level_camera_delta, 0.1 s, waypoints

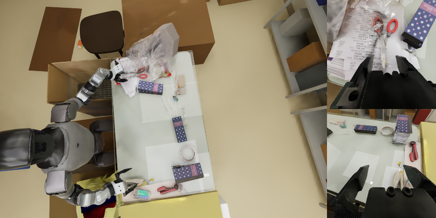R -167 796 -217, 72 62 31, 38 2 -92, 81. L -262 872 392, 59 77 22, 37 -2 -93, 51. Camera 933, 0 98 19, 100 0 0

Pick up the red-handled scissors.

R500500500 L500500501500500501492
